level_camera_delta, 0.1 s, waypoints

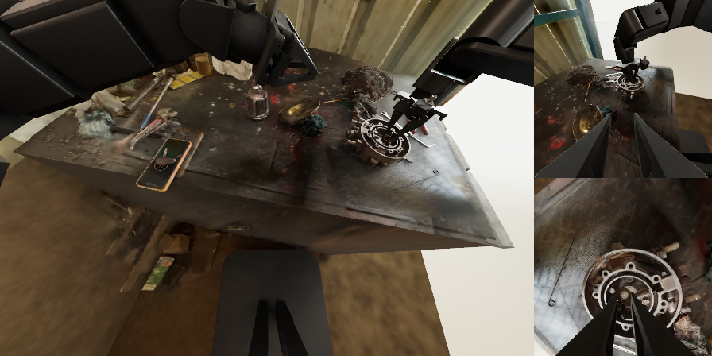R 328 289 298, -21 96 -19, -71 -2 70, 19. L 70 128 296, 90 42 15, 13 8 -99, 33. Base. Camera 352, 0 86 50, 100 0 0

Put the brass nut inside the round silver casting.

R504507502501501498481 L499501499500500500501 B500500500
